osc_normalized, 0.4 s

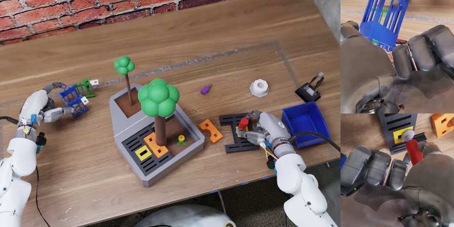R 440 -274 61, 40 45 -80, -63 77 11, 18, tips -54 -152 228, -54 -181 230, -26 -148 133, -5 -150 127, 11 -158 120. L 683 227 85, 22 -64 -74, 95 32 1, 73, tips -83 127 218, -83 213 217, -34 149 119, -15 153 120, 4 157 115. Camera 37 86 1112, 44 -13 -89, -29 -96 0

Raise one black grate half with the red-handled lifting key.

[-0.006, -0.006, 0.000, 0.006, -0.002, 0.555, 1.00, 0.000, 0.000, 0.000, 0.000, 0.000, 0.000, 0.000, 0.000, 0.000, 0.000, 0.000, 0.000, 0.000, 0.000, 0.000, 0.000, 0.000, 0.000, 0.000, 0.000, 0.000, -0.58, 0.000, 0.000, 0.000, 0.000, 0.000, 0.000, 0.000, 0.000, 0.000, 0.000, 0.000, 0.000, 0.000, 0.000, 0.000]
